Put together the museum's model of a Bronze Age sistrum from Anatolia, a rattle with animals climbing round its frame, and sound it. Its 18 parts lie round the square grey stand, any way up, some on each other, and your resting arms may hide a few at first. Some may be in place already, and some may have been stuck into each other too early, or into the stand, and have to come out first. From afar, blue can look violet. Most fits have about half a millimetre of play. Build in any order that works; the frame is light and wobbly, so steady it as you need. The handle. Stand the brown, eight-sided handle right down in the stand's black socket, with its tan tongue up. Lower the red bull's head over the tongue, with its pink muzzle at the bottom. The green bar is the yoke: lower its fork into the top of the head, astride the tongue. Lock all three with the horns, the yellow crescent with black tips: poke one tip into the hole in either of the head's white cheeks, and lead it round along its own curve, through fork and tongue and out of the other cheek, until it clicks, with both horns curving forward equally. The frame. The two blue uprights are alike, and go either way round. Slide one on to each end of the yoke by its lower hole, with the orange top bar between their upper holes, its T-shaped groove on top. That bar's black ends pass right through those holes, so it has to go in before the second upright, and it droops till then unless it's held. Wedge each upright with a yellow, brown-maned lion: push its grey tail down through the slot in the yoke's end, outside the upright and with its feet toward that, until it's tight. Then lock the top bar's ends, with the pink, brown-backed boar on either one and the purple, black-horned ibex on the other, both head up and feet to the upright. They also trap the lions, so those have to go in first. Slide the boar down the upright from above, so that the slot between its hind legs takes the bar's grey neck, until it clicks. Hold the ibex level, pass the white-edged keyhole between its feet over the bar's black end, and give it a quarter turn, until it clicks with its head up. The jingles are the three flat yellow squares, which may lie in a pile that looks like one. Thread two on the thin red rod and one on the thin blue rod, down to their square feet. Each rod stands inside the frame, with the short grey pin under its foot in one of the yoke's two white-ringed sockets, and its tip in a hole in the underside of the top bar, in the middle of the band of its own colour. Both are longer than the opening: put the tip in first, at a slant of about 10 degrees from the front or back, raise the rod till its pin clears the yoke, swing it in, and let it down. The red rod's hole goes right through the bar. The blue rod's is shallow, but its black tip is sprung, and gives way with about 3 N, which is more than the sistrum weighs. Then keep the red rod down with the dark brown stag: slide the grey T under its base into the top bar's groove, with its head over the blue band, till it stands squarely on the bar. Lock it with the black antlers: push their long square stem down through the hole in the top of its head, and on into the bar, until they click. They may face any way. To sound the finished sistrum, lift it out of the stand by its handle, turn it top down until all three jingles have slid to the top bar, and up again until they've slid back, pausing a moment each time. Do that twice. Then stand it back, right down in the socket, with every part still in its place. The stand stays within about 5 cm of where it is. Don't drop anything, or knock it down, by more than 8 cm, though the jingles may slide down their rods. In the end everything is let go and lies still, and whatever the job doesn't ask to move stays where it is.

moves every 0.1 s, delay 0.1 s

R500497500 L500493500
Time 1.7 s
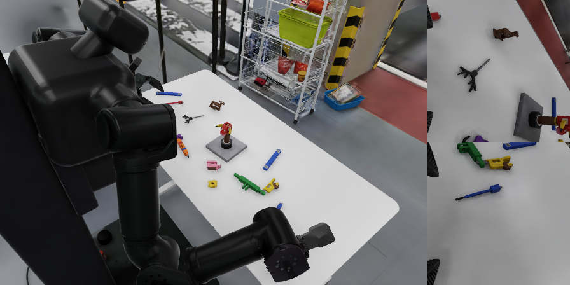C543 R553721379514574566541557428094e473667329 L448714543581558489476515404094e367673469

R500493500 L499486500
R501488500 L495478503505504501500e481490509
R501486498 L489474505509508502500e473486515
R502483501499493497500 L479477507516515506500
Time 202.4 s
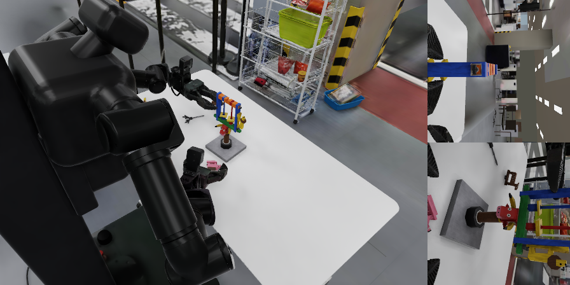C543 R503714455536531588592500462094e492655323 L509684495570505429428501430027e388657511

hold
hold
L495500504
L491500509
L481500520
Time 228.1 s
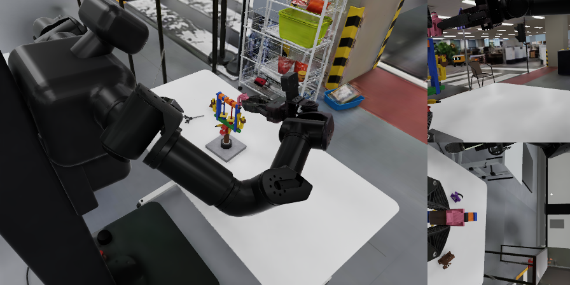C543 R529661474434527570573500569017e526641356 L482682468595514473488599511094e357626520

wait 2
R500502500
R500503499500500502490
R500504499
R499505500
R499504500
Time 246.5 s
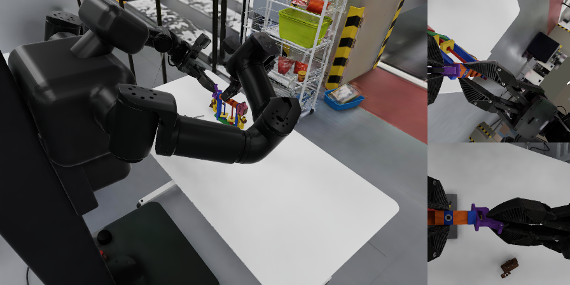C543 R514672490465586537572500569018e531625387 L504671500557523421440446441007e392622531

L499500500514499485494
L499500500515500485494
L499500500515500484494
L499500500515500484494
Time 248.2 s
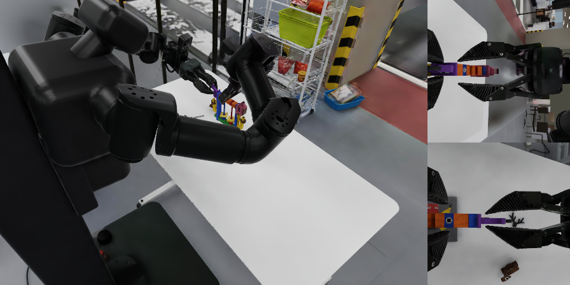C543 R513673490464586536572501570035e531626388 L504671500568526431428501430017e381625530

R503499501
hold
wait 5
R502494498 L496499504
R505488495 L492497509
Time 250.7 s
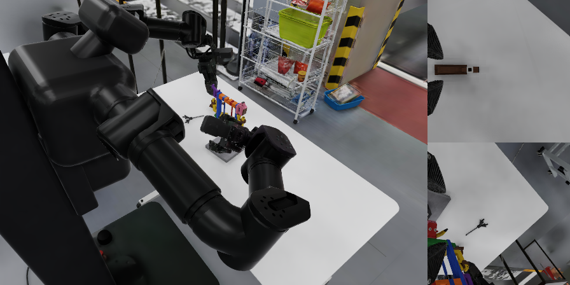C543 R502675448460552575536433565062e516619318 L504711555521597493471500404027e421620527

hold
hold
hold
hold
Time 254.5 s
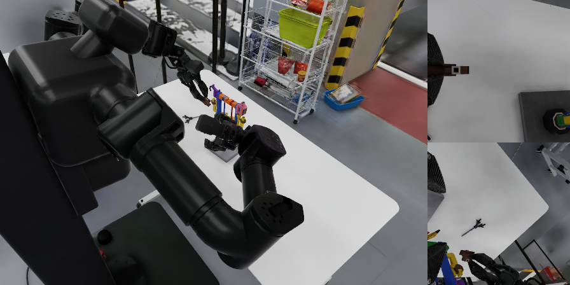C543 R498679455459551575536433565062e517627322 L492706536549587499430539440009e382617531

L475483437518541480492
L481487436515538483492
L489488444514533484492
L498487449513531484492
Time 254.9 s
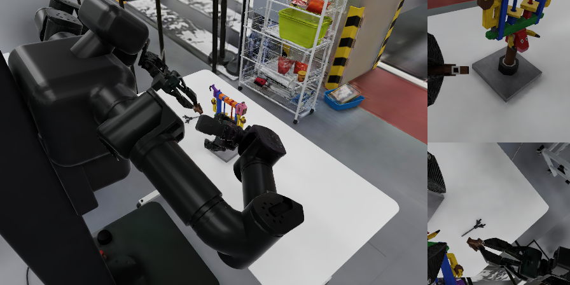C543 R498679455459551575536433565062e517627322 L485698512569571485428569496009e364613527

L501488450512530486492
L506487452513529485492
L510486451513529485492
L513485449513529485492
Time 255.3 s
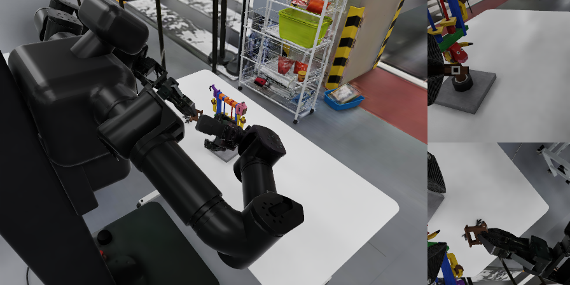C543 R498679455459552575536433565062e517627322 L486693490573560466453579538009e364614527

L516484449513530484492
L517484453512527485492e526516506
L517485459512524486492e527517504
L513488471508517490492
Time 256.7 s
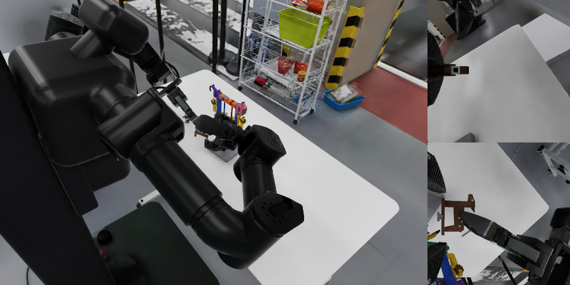C543 R498679455459552575536433565062e517628323 L493686463562551441507572569009e379622530

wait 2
R497504505
R494507510
R489511516
R488513520
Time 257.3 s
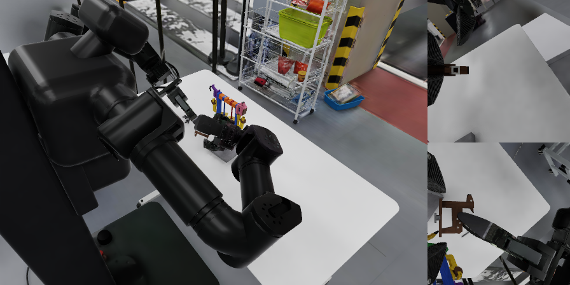C543 R497682457460552575536433565062e517631325 L493686463562551441507572569009e379622530

R489511517
R492507512
R495505508
R496504506
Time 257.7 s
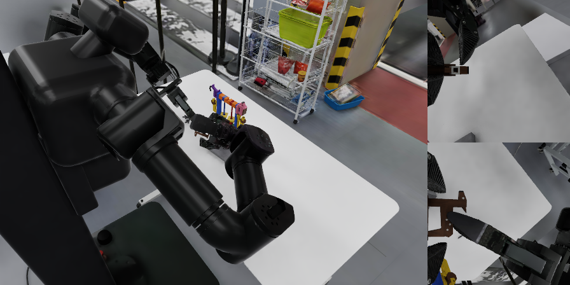C543 R494686464460552575536433565062e516638329 L493686463562551441507572569009e379622530

R498502503
hold
R499500501500500500460
R499500501500500500460
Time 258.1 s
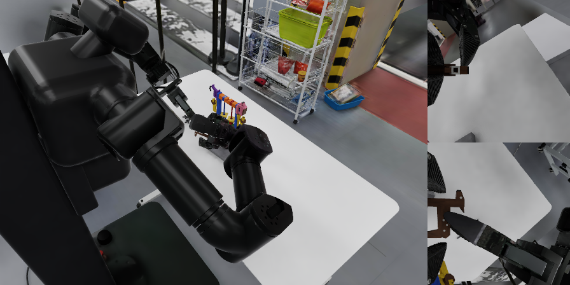C543 R493687465460552575536433565058e516639331 L493686463562551441507572569009e379622530

R499499500500500500460
R499499500500500500460
R499499500500500500460
R499499500500500500460
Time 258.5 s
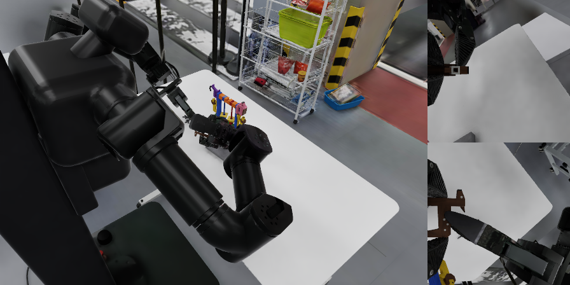C543 R493687465460552576536433565049e516639331 L493686463562551441507572569009e379622530

hold
hold
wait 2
L500500500500500500514
L500500500500500500512
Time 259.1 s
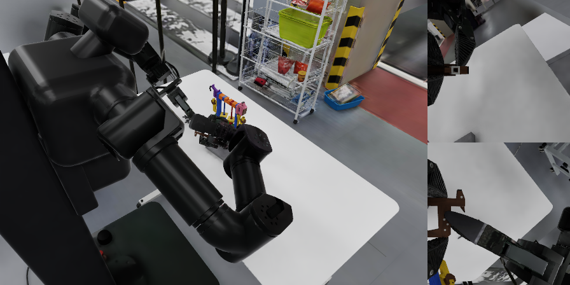C543 R493687465460552576536433565049e516639331 L493686463562551441507572569010e379622530

L500500500500500500510
hold
hold
hold
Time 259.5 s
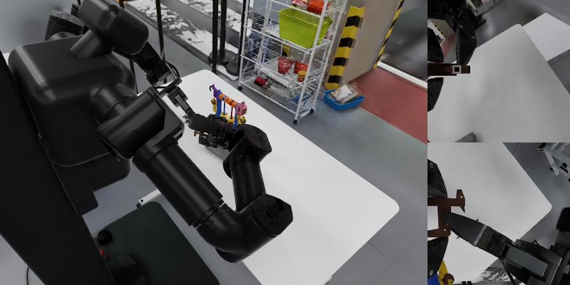C543 R493686465460552575536433565049e516639331 L494685463563551441507572569020e379621530

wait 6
L496497504
L492494508
L485487516
L480482520
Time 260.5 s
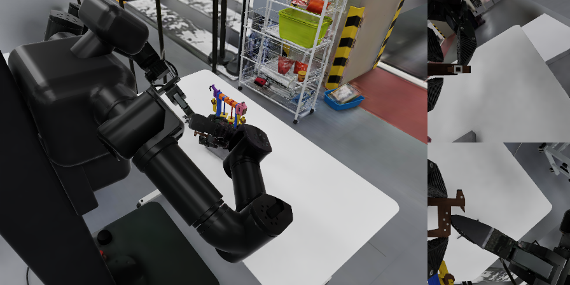C543 R493687465460552575536433565049e516639331 L491684465562551441507572569020e377620530

L483483519
L486487515
L493493508
L498497503
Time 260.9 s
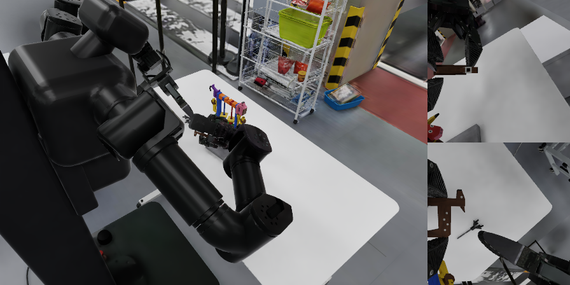C543 R493687465460552575536433565049e516639330 L484678472563551441507572569020e369614529

hold
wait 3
R500500500503503502490 L500501500501499497500
R500500501505506504490 L499502499502498494500
R500501499510513508490 L495507495504496488500
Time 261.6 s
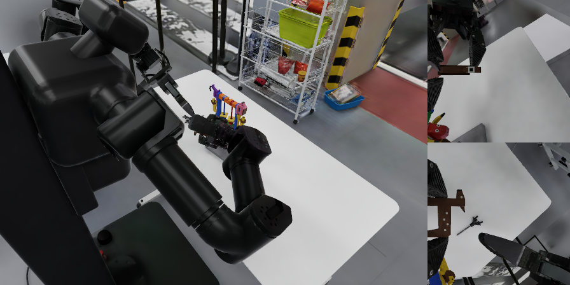C543 R493686465461549578539432562049e515639329 L485677472565549442509570570020e367614528

R500499500515519511490 L494509493505494483500
R497504497516520512490 L489512489504493481500
R496502498516520512490 L489513489505492480500
R495505497511514510490 L488516487504492482500
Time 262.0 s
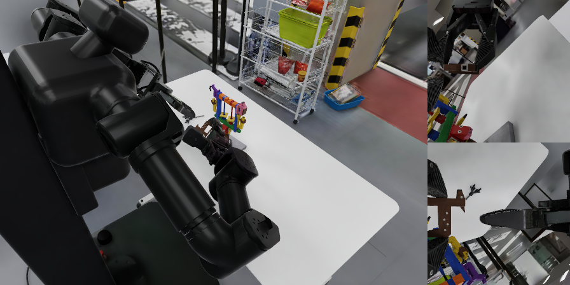C543 R494685466480523595563428531049e509641323 L485678472582533454521558579020e360615525

R496504498507509507490 L489515488504493482500
R499502499503504503490 L491515492502495488500
R497502499 L493514495501497494500
L497507498501498498500
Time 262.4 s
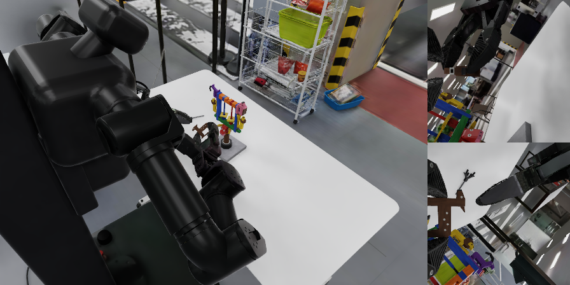C543 R493685466490513599571432517049e504644322 L482682469592514463526548584020e361624523

L498505498
L498502498
L498501498
L499501498
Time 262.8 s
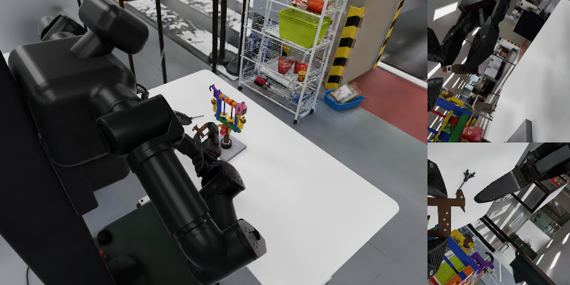C543 R493686466490513599571432517049e504644322 L482683469592514464526547585020e361625523

L499502498
L499502499
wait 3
L506501497
L512502495
L520502493
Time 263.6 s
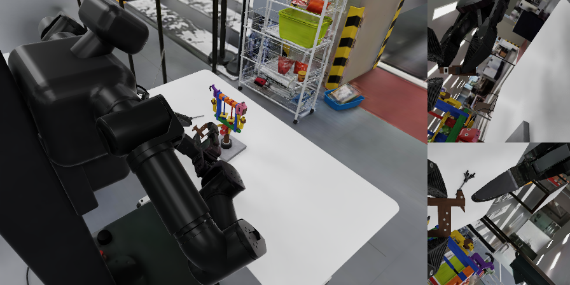C543 R493686466489513599571432517049e504644322 L483684466592514464526548584020e363628523

L526502494
L522500495
L516500497
L511500499
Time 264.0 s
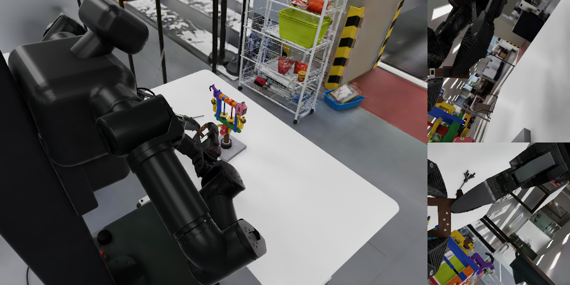C543 R493686466489513599571432517049e504644322 L491685464592514464526548584020e368632523

L509500499
L506499501
L503499502
L502499503500500500480
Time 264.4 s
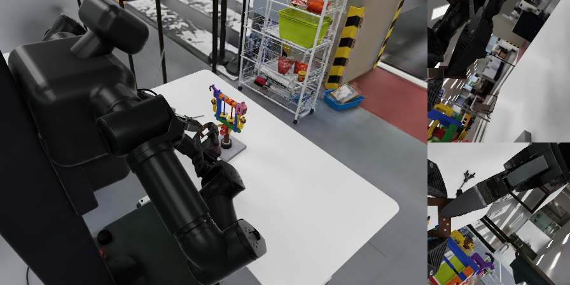C543 R493686466489513599571432517049e504644322 L493685463592514464526548584020e370634523

L502499502500500500480
L502498502500500500487
L502498501500500499492
L501498501500500499491
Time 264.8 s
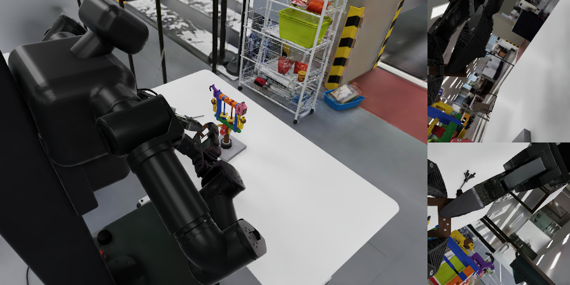C543 R493686466490513599571432517049e504644322 L493685463592515464526548584010e371634523

L501498500500500499491
L501498500
L501498501
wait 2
R500500500500500500514
R500500500500500500512
R500500500500500500510
hold
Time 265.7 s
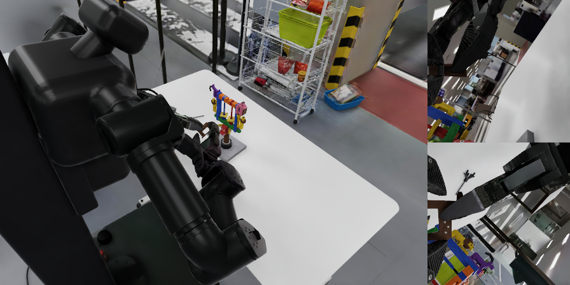C543 R493686466489513599571432517058e504644322 L494684463592513464526547584010e371634523

L499503499
L499503499
L499502499
L499502499
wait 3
R501500494
R501499489
R503497479
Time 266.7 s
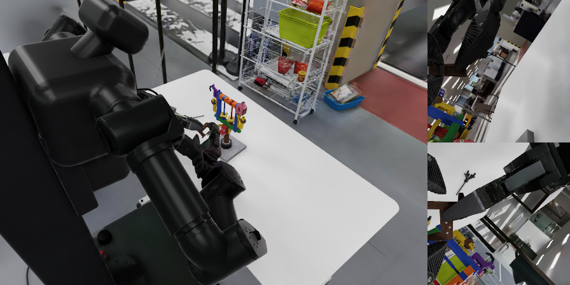C543 R493686464489514599571432517060e505642321 L494685463592514464526547584010e371634523

R504493471
R510489474495500501500
R514483481490499502500
R524468498483497503480 L502497502503502502491
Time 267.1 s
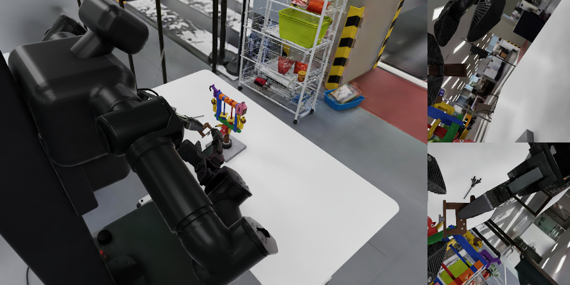C543 R496683454489519598572434521060e508631316 L494685463592514464526547584010e371633524

R533460512477496504480 L503495504506504504491
R536452520478495503484 L509484510512509506491
R536456521477495503494 L513479513517514509491
R537461523477496503500 L519469518521516508491
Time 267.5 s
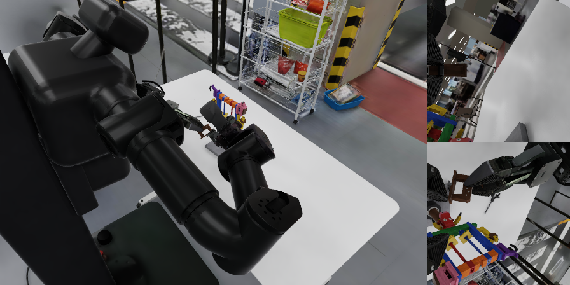C543 R509673456481552583576454546041e516620319 L494685464585529456530541586010e371627526

R538464524478496504500 L520467518523517509491
R541474525476496505500e539514587 L521465519524518510491
R542483526473496505500e536489593 L523463519525520510491
R531496525477497505500 L525464522525520511491
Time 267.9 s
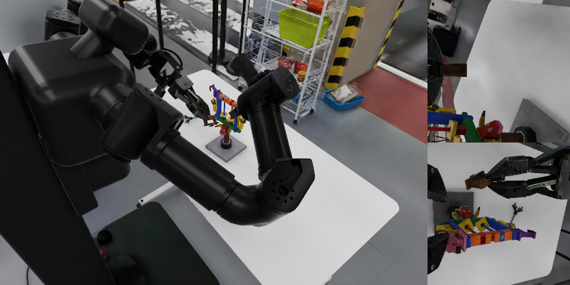C543 R524663463470577556574482564040e529629346 L499677470564558450548520585010e383615531

R523506522482498503500 L525464521525519511491
R508519516489499502500 L525468521522517509491e567467495
R497524515496500501500 L525473520520515508491e559468489
R493522510 L521484516511508505491
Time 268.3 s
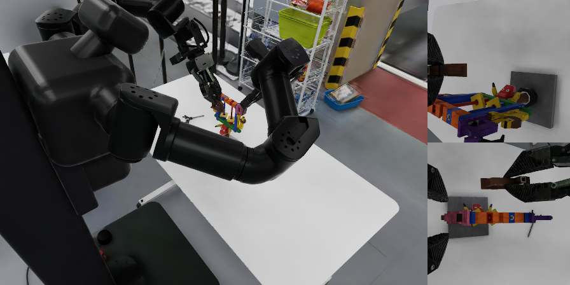C543 R531667471465586538573500568040e534624369 L507666478538583459569504573010e408602532

R493517507 L517491512504503501491
R497508504 L507499509
R499503501 L503499503
hold
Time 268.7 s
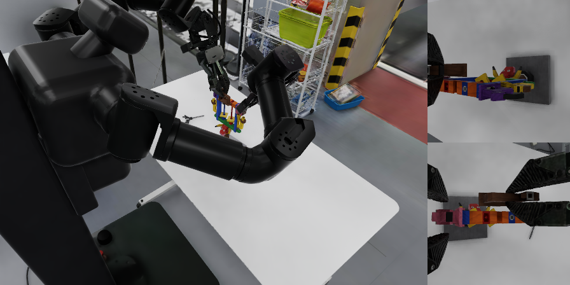C543 R529672474464586537573501568040e534626371 L512663483534587463572501569010e416597530

hold
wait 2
R499500500501501499500
R499499500500502498500
R499498499500502499460
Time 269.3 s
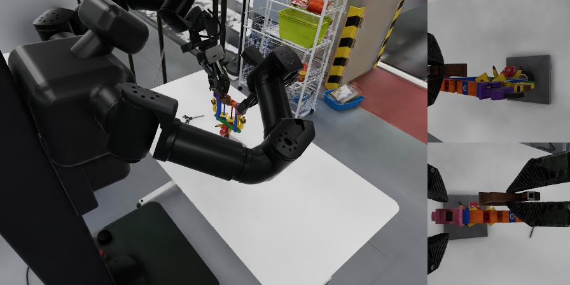C543 R529673474466586537574500568040e534627371 L512663483534587463572501569010e416597530

R499498501501501500460
R499499500500500500470
R500499500500500500483
R500499500500500500483
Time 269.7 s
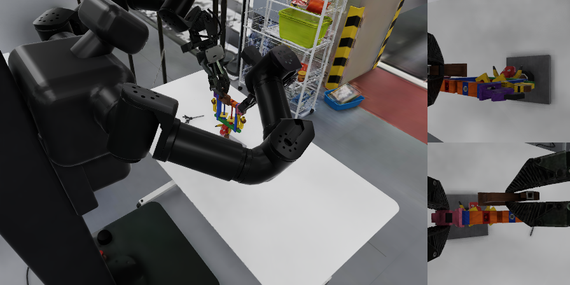C543 R529672474467586538575499567018e534627371 L512663483534587463572501569010e416597530

R500499500500500500483
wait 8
L499500501
L498500502500502500491
L500500503
L502500505
L501500503
hold
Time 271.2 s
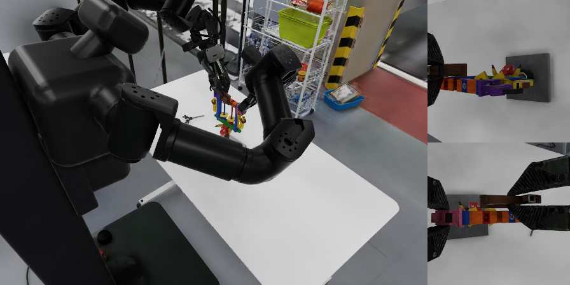C543 R529672474467586538575499567018e534627371 L513663484534587463574501568010e416597530

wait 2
L501500501
L502500502
L502500503
L502500502
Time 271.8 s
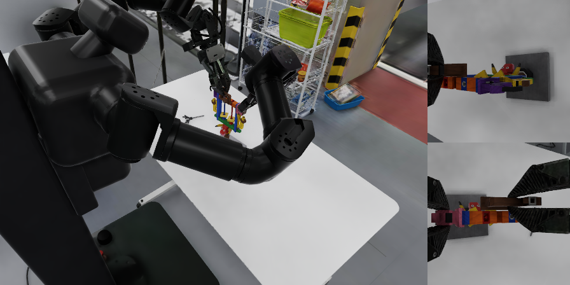C543 R529672474467586538575499567018e534627371 L513663484534587463573501568010e416597530

L503500503
L504500504
L503500503
hold
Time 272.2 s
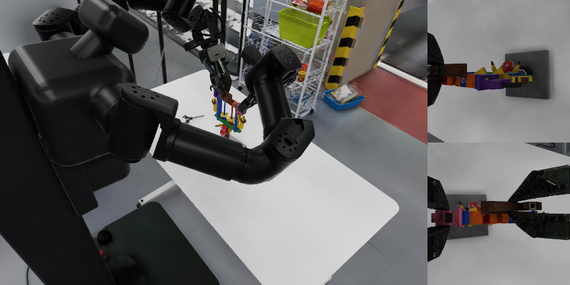C543 R529672474467586538575499567018e534627371 L514663486534587463573501568010e417597530

hold
hold
L501500500500501500491
L501500501499502501491
L502500503
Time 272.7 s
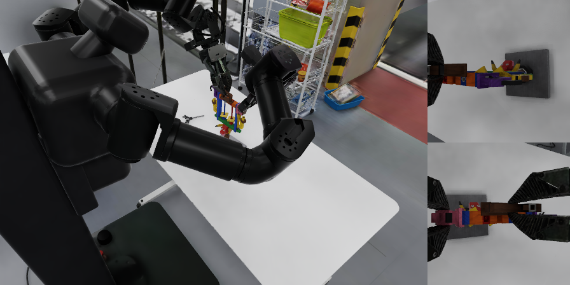C543 R529672474467586538575499567018e534627371 L514663486533587462574501567010e417597530

L504500504
L504500504
L504500504
L504500504
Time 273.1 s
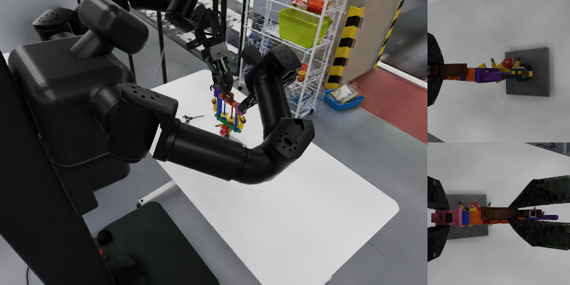C543 R529672474467586538575499567018e534627371 L516663487532586462574502567010e418597530

L503500503
L502500501
hold
hold
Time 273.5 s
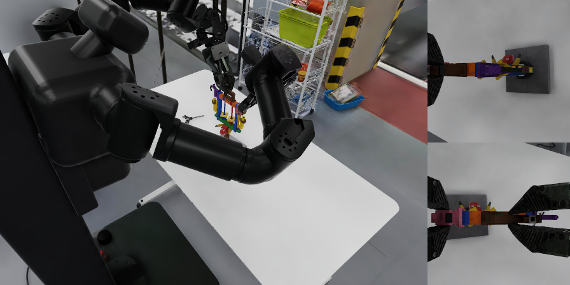C543 R529672474467586538575499567018e534627371 L517663488533586462574502567010e419596529

hold
L500500500500500500514
L500500500500500500512
L499500500500500500510
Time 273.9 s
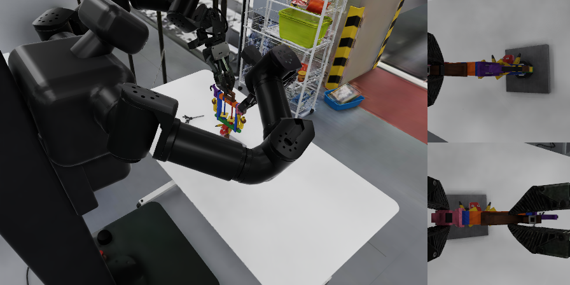C543 R529672474467586538575499567018e534627371 L517663488533586462574502567014e419596529

hold
hold
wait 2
L498494503
L495488506
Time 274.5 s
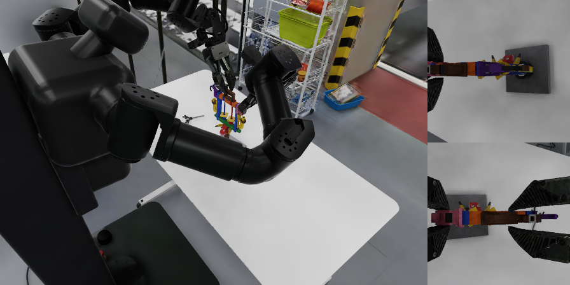C543 R529672474467586538575499567018e534627371 L517663488532587462574502567020e418596530

L489478511500499500500
L484472515500497501500
L472484518501488502510
L460500519502480504510
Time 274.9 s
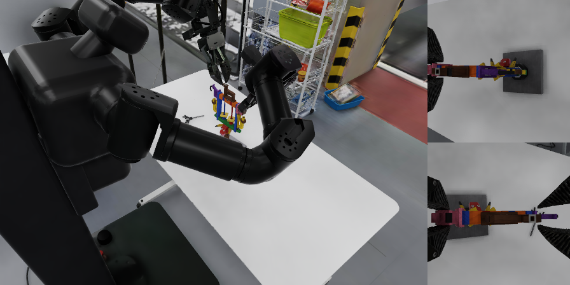C543 R529672474467586538575499567018e534627371 L511655493533587464571503571022e412593531

L453512518502478505507
L454516518501477505500
L458528522501475506500
L462537526501474506500
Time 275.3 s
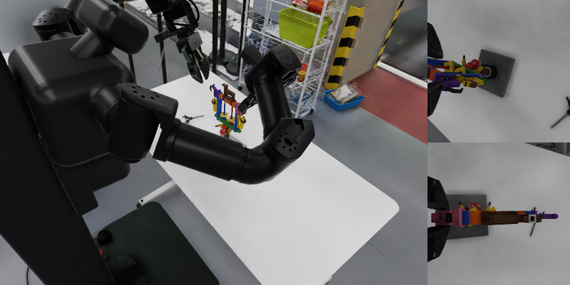C543 R529672474467586538575499567018e534627371 L493660501537590478543504590029e399596533

L467550530501476506500
L471557533501477506500
L476562529500479507500
L481564529500480507500
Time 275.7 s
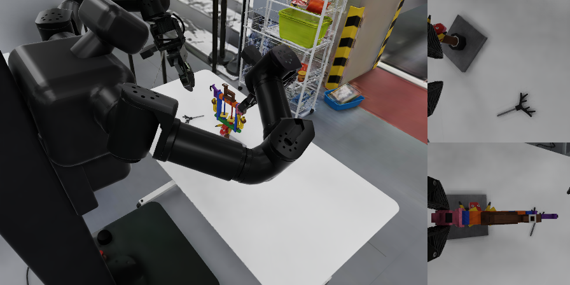C543 R529672474467586538575499567018e534627371 L482679515536593494509503600029e388603534

L484565530500481506500
L485565531500482505500
L486561529500483505500
L487557526500484505500
